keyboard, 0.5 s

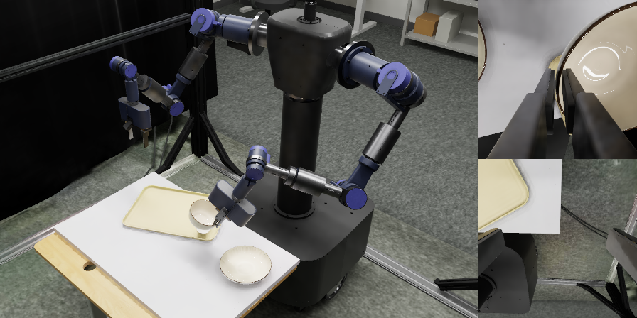R -415 1144 1810, 0 100 -2, -75 1 66, 90. L -75 1217 1379, -41 88 23, -75 -47 47, 6. Camera 1343, 0 56 83, 100 0 0

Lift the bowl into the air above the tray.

L> a80 r6 w84 i9 q1 j14 x6
